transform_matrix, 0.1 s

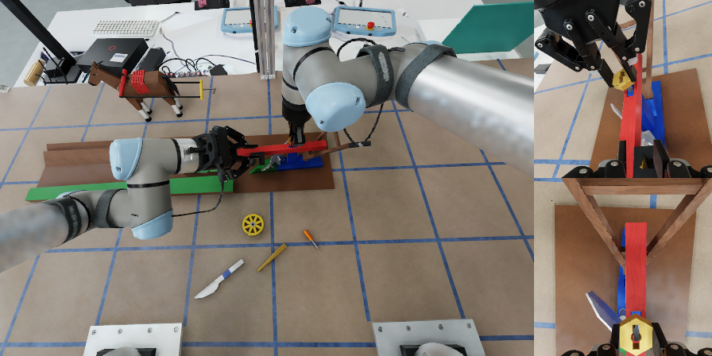R 580 -73 156, 0 1 -100, -100 -6 0, 30. L 539 41 164, 36 -73 -59, -91 -13 -39, 27. Camera 219 -14 696, 41 3 -91, -2 -100 -5
right matrix: 0.060 -0.998 0.002 0.580 -0.998 -0.060 0.009 -0.073 -0.009 -0.003 -1.000 0.156; gripper: 0.030
left matrix: -0.209 -0.909 0.360 0.539 -0.675 -0.133 -0.726 0.041 0.708 -0.395 -0.586 0.164; gripper: 0.027

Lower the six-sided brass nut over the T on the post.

right matrix: 0.061 -0.998 0.004 0.578 -0.998 -0.061 0.010 -0.073 -0.010 -0.005 -1.000 0.159; gripper: 0.000
